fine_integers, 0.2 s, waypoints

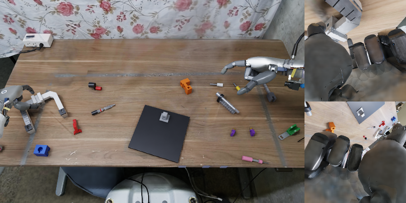R 493 -285 262, -32 67 -68, -95 -22 23, 95, tips -64 -101 238, -68 -215 238, -18 -133 139, 0 -134 138, 15 -145 126. L 584 526 39, 28 -13 -95, 83 52 18, 59, tips -68 130 222, -71 202 222, -27 150 121, -12 153 121, 8 162 108. Camera 32 1 866, 55 -1 -84, -1 -100 0
49325,-28491,26229,-19635,17328,10585,9499,-6386,-10106,23765,-6831,-21463,23849,-1815,-13345,13948,34,-13378,13766,1494,-14464,12576,58376,52641,3918,13998,24541,403,5864,-6824,13039,22168,-7113,20209,22189,-2743,14977,12083,-1169,15274,12091,766,16232,10822

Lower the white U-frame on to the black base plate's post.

49329,-28498,26240,-19620,17345,10608,9500,-6386,-10105,23765,-6831,-21463,23848,-1815,-13345,13947,34,-13378,13766,1494,-14465,12576,58349,52705,3835,14006,24550,386,0,-6384,13997,22017,-6607,19113,22102,-2743,14977,12082,-1169,15273,12092,766,16232,10822
